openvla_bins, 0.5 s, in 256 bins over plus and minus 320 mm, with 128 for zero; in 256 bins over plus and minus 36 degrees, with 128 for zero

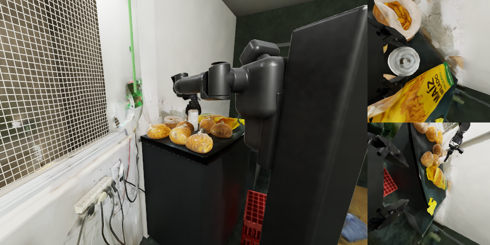R 726 -103 1077, -47 38 80, 82 -14 55, 103. L 84 -67 1412, 2 56 83, 100 1 -3, 87. Camera 416, 0 -97 -25

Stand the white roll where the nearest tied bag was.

128 128 128 128 128 128 255 135 74 96 128 142 132 188
